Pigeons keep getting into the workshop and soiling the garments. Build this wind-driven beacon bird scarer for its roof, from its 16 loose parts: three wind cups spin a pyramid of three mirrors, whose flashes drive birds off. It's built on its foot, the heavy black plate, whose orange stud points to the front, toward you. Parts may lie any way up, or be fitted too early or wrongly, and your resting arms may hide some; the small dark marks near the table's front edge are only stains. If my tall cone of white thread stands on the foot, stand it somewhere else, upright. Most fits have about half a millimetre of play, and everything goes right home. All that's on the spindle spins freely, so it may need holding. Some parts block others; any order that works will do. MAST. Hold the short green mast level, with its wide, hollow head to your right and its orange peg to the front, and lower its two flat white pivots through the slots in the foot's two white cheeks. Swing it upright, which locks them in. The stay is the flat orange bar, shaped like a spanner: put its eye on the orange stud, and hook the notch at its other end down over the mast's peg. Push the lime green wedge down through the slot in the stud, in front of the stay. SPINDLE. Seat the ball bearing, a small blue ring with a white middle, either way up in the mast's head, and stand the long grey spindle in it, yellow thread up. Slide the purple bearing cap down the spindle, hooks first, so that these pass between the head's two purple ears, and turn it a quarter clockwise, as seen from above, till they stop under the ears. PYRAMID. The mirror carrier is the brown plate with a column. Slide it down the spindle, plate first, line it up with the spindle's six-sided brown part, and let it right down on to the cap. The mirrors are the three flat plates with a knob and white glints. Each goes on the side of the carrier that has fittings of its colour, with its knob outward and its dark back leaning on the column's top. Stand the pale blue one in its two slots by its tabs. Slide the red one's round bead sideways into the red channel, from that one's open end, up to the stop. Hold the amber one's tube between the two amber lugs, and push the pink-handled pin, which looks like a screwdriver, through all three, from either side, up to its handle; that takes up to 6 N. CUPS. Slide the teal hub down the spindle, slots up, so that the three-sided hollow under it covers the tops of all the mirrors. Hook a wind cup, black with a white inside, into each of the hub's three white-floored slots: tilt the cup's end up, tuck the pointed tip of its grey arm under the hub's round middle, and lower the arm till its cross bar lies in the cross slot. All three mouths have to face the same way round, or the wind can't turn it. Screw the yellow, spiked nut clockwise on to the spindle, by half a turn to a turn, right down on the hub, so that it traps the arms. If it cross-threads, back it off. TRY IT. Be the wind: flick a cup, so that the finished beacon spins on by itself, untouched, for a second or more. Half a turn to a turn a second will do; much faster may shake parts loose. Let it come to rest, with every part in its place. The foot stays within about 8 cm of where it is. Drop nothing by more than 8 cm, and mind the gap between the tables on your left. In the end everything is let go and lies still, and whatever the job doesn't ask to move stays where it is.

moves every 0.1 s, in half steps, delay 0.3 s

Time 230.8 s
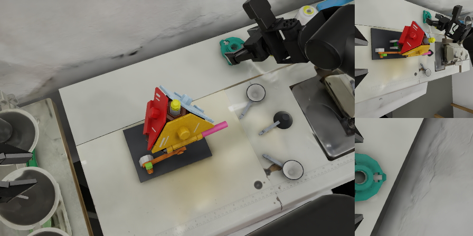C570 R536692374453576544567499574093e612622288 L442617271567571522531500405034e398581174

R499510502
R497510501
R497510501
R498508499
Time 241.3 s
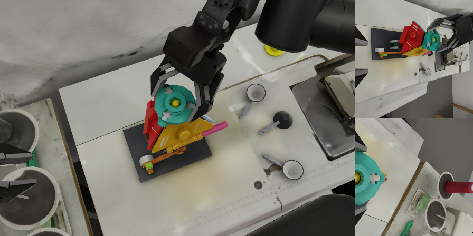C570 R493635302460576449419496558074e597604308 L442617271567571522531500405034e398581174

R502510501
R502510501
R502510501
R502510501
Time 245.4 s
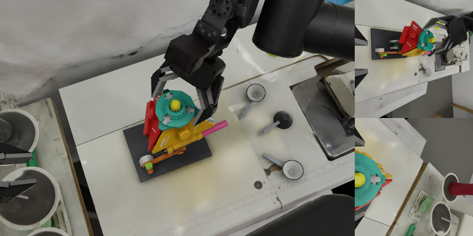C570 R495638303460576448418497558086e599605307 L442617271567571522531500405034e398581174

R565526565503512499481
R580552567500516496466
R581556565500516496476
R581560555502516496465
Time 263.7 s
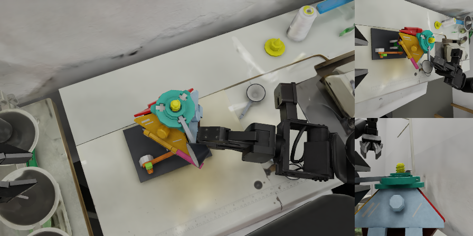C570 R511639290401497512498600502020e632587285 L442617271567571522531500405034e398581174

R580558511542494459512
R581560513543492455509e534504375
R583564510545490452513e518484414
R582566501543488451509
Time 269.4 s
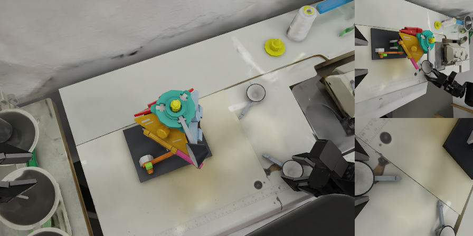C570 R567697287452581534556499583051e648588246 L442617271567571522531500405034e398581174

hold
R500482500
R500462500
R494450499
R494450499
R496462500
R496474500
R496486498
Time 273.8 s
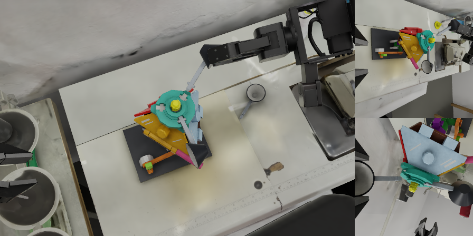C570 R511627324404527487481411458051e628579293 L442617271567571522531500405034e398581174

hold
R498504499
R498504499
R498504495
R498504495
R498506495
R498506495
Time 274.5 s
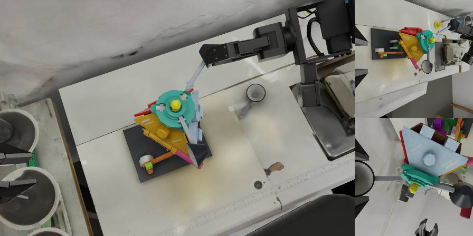C570 R510627324404527488481412457051e628579293 L442617271567571522531500405034e398581174

R497506492
R499506493
R498506495
R498504495
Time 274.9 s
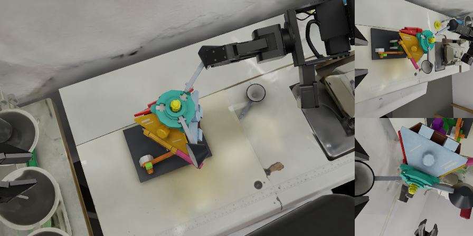C570 R510628324404527488481412457051e628580293 L442617271567571522531500405034e398581174

R496504494
R496506494
R497506492
R499504493
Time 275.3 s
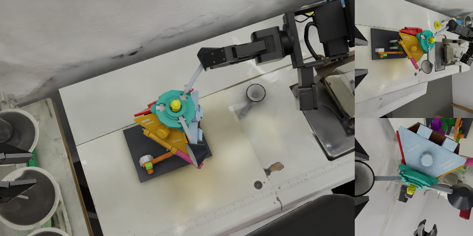C570 R509629323404527488481412457051e628580293 L442617271567571522531500405034e398581174

R499504493
R498504495
R498504495
R498504495
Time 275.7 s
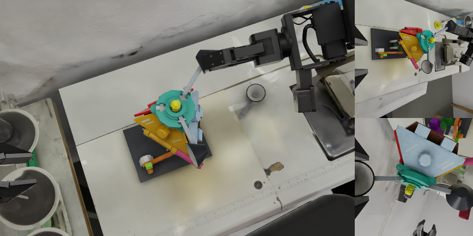C570 R509629322404527488481412457051e628580293 L442617271567571522531500405034e398581174

R497504492
R497506492
R497506492
R499504493
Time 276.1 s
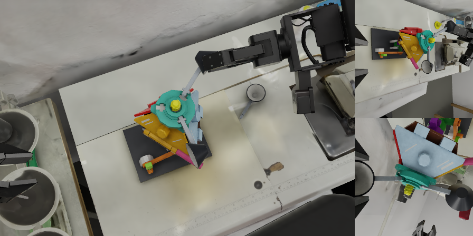C570 R508629322404527488481412457051e628580293 L442617271567571522531500405034e398581174

R499504493
R498504495
R498504495
R496504494
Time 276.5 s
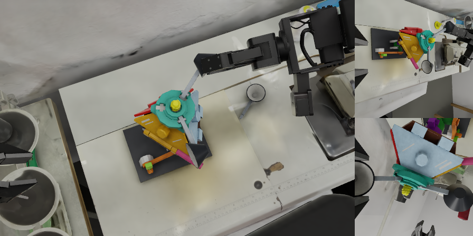C570 R508630321404527488481412457051e628580293 L442617271567571522531500405034e398581174

R497504492
R497504492
R498504495
R498504495
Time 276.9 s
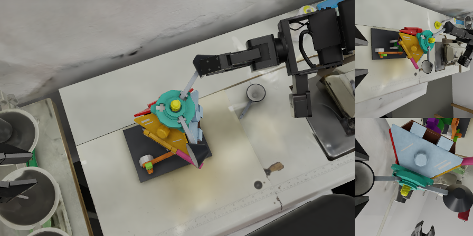C570 R507630320404527488481412457051e627580293 L442617271567571522531500405034e398581174

R498504495
R498504495
R500502496
R500502496
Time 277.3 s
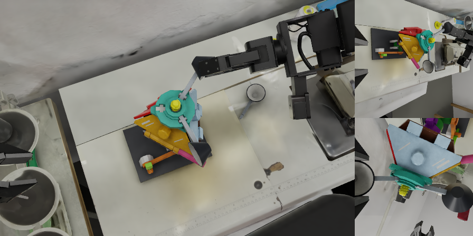C570 R507631320404527488481412457051e627581293 L442617271567571522531500405034e398581174

R502502496
hold
hold
hold
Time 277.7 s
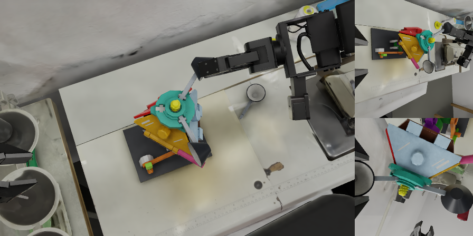C570 R507631320404527488481412457051e627581293 L442617271567571522531500405034e398581174

hold
R500502500497498501490
R499504502495498502490
R498506506495498502490
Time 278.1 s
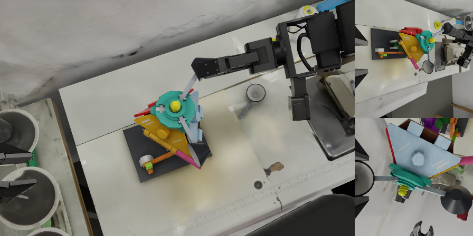C570 R507631320404527488481412458051e627581294 L442617271567571522531500405034e398581174

R499506502493498501490
R499506502493498501490
R499506502492496503490
R498506504492496503490
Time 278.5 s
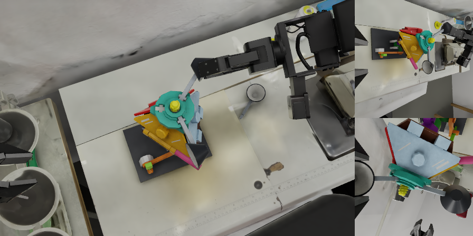C570 R507632320404525485483410461051e626581295 L442617271567571522531500405034e398581174

R498506504493498501490
R499506502493498501490
R499506502492498503490
R499506502492500503490
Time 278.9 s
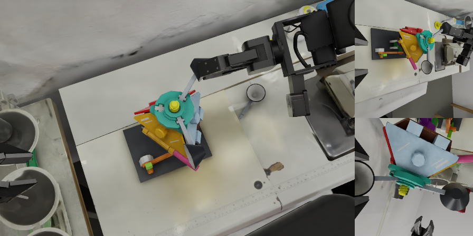C570 R506632320404522482485408465051e624581297 L442617271567571522531500405034e398581174

R501506503492500503490
R501506503492498503490
R499504502492498503490
R499504502494500504490
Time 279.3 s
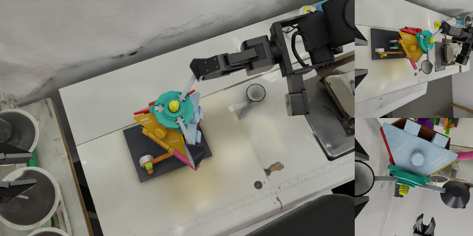C570 R506633321404519480488406469051e623582298 L442617271567571522531500405034e398581174

R499506502494500504490
R501506503492500503490
R501506503492500503490
R501506503494500504490
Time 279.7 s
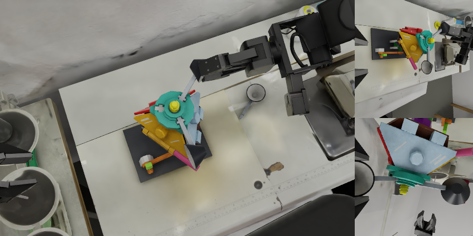C570 R506634321404516479490404473051e621583299 L442617271567571522531500405034e398581174

R499506502494498504490
R499506502492498503490
R499506502492500503490
R499506502492500503490
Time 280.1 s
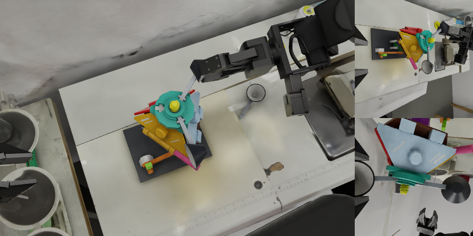C570 R506635321403512478493403477051e620583300 L442617271567571522531500405034e398581174

R499506502492500503490
R502506501493500506490
R502506501493500506490
R499506502492500503490
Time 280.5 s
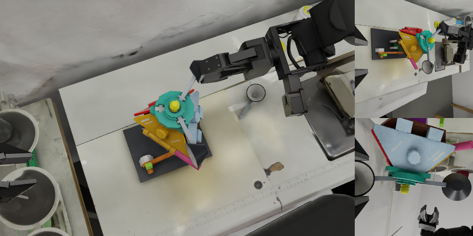C570 R506636321403508477496402482051e618584301 L442617271567571522531500405034e398581174

R499504502492500503490
R499504502494500504490
R499506502494500504490
R499506502492500503490
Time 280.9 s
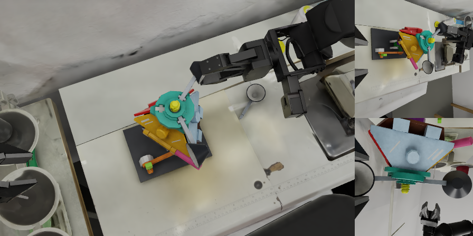C570 R507637321403504476499401487051e617586302 L442617271567571522531500405034e398581174

R499506502492500503490
R499506502494500504490
R502506501494500504490
R502504501492500503490
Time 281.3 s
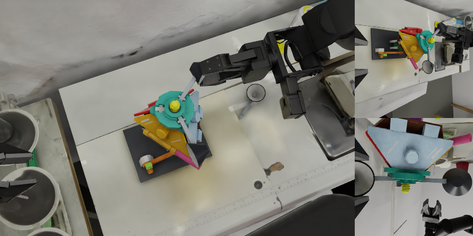C570 R506638321403501476501400491051e616587303 L442617271567571522531500405034e398581174

hold
hold
hold
hold
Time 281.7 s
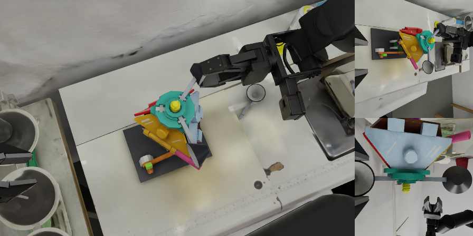C570 R507638321403499476503400495051e615587303 L442617271567571522531500405034e398581174

R509502493499518502490
R521502483499538502490
R531502468497550503490
R531502459497556503490
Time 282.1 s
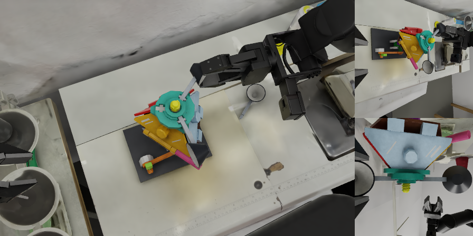C570 R507638322402498481503400494051e619588300 L442617271567571522531500405034e398581174

R526504455495552502490
R522504455493548501490
R516502463496538500490
R510502467496528500490
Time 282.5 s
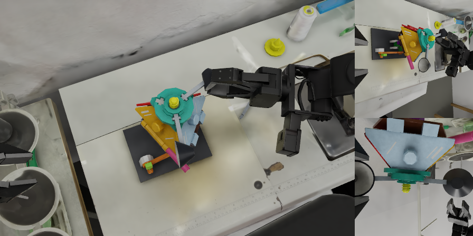C570 R513638316402496520503400493051e631588288 L442617271567571522531500405034e398581174

R504502480497520501490
R501502483497512501490
R501502492
R500500496
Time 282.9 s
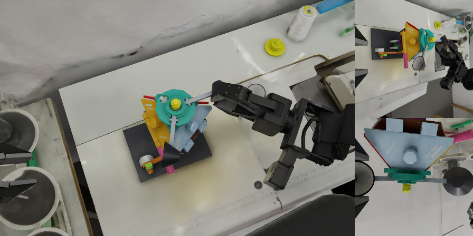C570 R515639311410496543502400495051e634590283 L442617271567571522531500405034e398581174

hold
hold
hold
R500500500500500500514 L523510503515508505506
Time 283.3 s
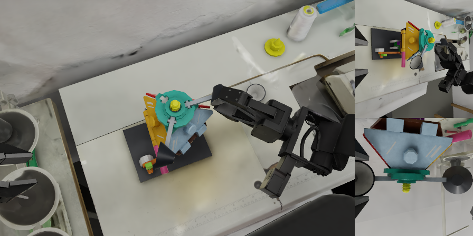C570 R515639310410496544502400495051e634591284 L442617271567571522531500405034e398582174

R500500500500500500514 L547522507531514509506
R500500500500500500512 L572534505542520514512
L584538503547524518509
R517500492 L591540502549526517513
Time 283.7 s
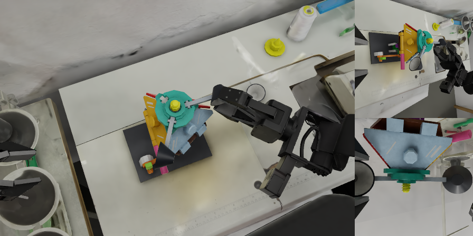C570 R515639310410497544502400495061e634591283 L448619273564571530525518405040e398583172

R535502485 L588540503549526517510
R551506478 L590540499547526516514
R556506476499500497500 L591540500547526516510
R550528500488504477500 L579536499539524515511
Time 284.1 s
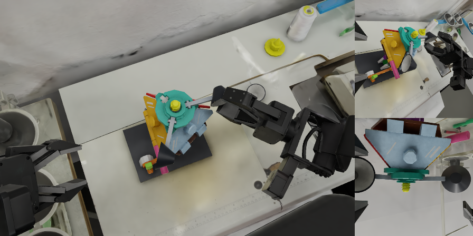C570 R520639308410496544502400495063e637589279 L464626276560565546503556417055e399585172

R543546527481508459500 L567532496531520513507
R532546547479510452500 L545522498520514509506
R530548552478512449500 L533516495512510503500
R527546553479510447500 L516508498506504501500
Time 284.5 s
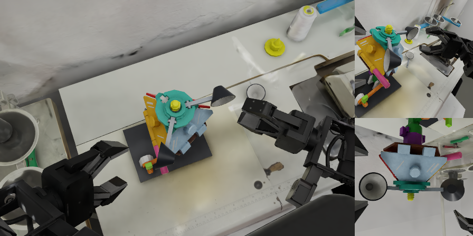C570 R529648308414521545480402507063e642584270 L478632277561557555485577438067e397584176

R526548555477508447500 L506504496
R524548556477508447500
R525548559479508447500
R523548558479510447500
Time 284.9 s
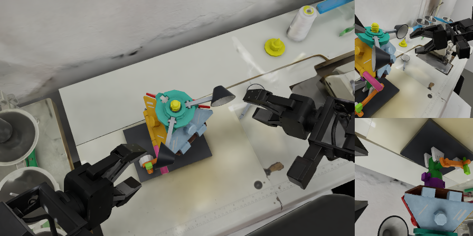C570 R536660316431558543447419526063e642583270 L481633277562555556482579441068e396583179

R525550559477510447500
R523552558477508447505
R523552562478508445505
R518544554481508453500
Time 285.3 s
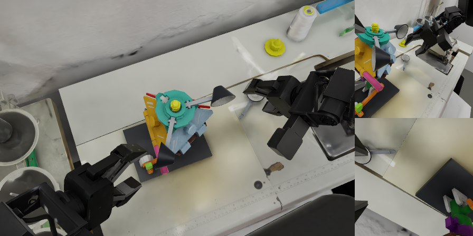C570 R543673326465588532422454543063e634585284 L481633277562555556482579441068e396583179

R514534548485508463500
R512524533491506475500
R508516523494502484500
R503506512497502492500
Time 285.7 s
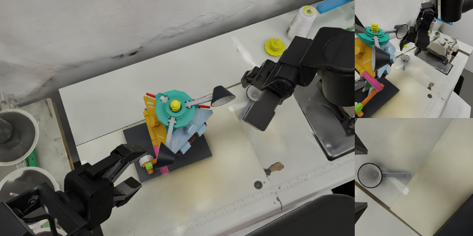C570 R548683335500598518415491552068e621588299 L481633277562555556482579441068e396583179

R500500509
R500498504
R500498504
R500498504
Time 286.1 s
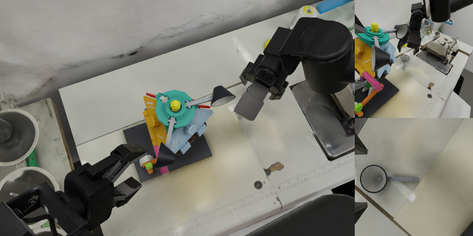C570 R549685337508599515416499554068e615589303 L481633277562555556482579441068e396583179

R500498504
R500498504
hold
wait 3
R499520502 L513512510501498503500
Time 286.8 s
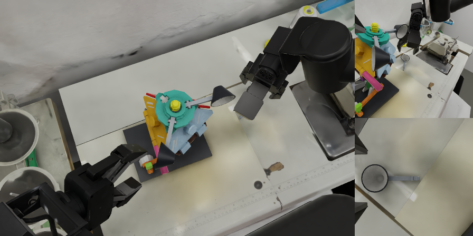C570 R549685338508598515416498554068e614590303 L481633277562555556482579441068e396582182

R501540503 L526524520503496503500
R504552500 L536530522502498505500
R505552498 L536530522502498505500
R503538497 L528522516
R504528495498498499500 L519514511
R502518496 L509508510502498501500
